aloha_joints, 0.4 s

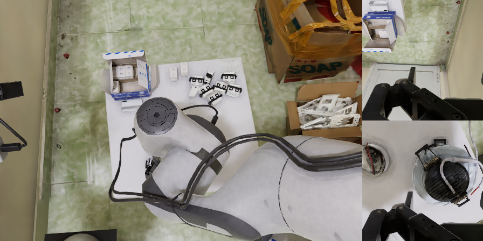R joints 21 -6 34 -151 5 147 -10, 245 47 112, -1 0 -100, -86 51 1, 88. L joints 3 -64 8 -161 3 126 5, 345 357 384, 48 0 -88, -1 100 -1, 88. Camera 72 19 952, 31 -2 -95, -7 -100 0
[0.056, -1.114, 0.135, -2.811, 0.046, 2.196, 0.087, 1.00, 0.372, -0.098, 0.591, -2.638, 0.085, 2.565, -0.169, 1.00]

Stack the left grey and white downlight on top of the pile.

[0.056, -1.114, 0.135, -2.811, 0.046, 2.196, 0.087, 1.00, 0.413, -0.290, 0.562, -2.598, 0.196, 2.350, -0.250, 1.00]
